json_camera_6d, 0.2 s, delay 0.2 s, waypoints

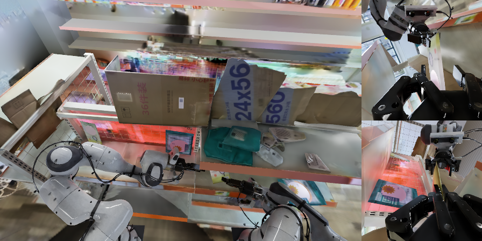R 251 346 994, -94 -34 0, 14 -39 -91, 8. L 117 282 967, 91 29 28, -37 31 87, 53. Camera 1138, 3 -65 -76
{"right": {"position": [0.251, 0.346, 0.994], "rotation": [-0.313, 0.853, -0.419, 0.142, -0.394, -0.908], "gripper": 0.008}, "left": {"position": [0.117, 0.282, 0.967], "rotation": [-0.166, 0.903, -0.396, -0.370, 0.315, 0.874], "gripper": 0.053}}

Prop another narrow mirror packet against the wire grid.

{"right": {"position": [0.251, 0.346, 0.994], "rotation": [-0.312, 0.853, -0.418, 0.133, -0.396, -0.909], "gripper": 0.000}, "left": {"position": [0.152, 0.302, 0.998], "rotation": [-0.164, 0.896, -0.413, -0.218, 0.375, 0.901], "gripper": 0.039}}
